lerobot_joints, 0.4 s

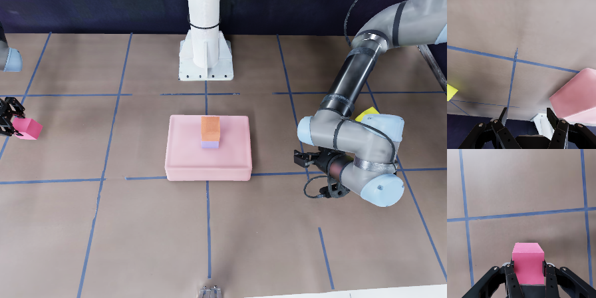R joints 62 -103 96 -59 127 132, 406 -690 72, 0 -1 -100, -100 9 0, 55. L joints -58 -140 -57 -46 -151 -8, 560 345 131, -66 -11 -74, 19 -98 -2, 88. Camera 857 1 807, -41 7 -91, 6 100 5
{"right_j1.pos": 62.1, "right_j2.pos": -102.6, "right_j3.pos": 95.7, "right_j4.pos": -58.6, "right_j5.pos": 127.2, "right_j6.pos": 131.6, "right_grip.pos": 63, "left_j1.pos": -58.4, "left_j2.pos": -140.0, "left_j3.pos": -57.3, "left_j4.pos": -46.2, "left_j5.pos": -150.6, "left_j6.pos": -8.1, "left_grip.pos": 100}

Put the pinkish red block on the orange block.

{"right_j1.pos": 62.1, "right_j2.pos": -102.6, "right_j3.pos": 95.7, "right_j4.pos": -58.6, "right_j5.pos": 127.2, "right_j6.pos": 131.6, "right_grip.pos": 17, "left_j1.pos": -63.7, "left_j2.pos": -119.2, "left_j3.pos": -67.9, "left_j4.pos": -56.1, "left_j5.pos": -152.5, "left_j6.pos": -11.1, "left_grip.pos": 100}
